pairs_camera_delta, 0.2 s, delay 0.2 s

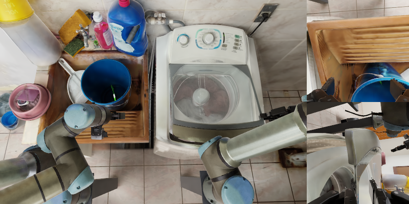R 524 71 941, -95 14 29, -32 -44 -84, 24. L -188 60 874, 10 6 99, -100 -2 10, 88. Camera 991, 1 -34 -94

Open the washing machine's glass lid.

R: position x=-2 y=-32 z=-43 rotation rx=-9.1 ry=-4.4 rz=+2.8 grip=-1 | L: position x=-123 y=-50 z=-1 rotation rx=-5.1 ry=-0.2 rz=+6.7 grip=-1
